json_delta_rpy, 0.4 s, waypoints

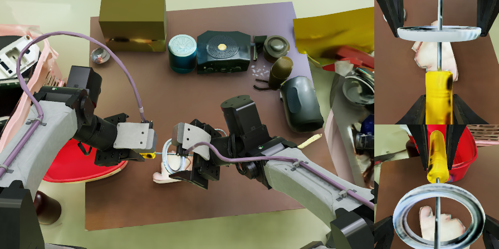R 236 23 116, 7 84 -54, 100 -10 -1, 80. L 245 105 119, -6 -59 -80, -100 9 1, 22. Camera -12 6 852, 40 0 -92, 0 -100 1

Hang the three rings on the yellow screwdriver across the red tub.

{"right": {"rotation": {"roll": -0.1, "pitch": -0.1, "yaw": 0.1}, "grip": 0.49}, "left": {"position": {"x": -0.5, "y": -0.4, "z": 0.4}, "rotation": {"roll": 0.3, "pitch": 0.2, "yaw": -0.5}, "grip": 0.00}}
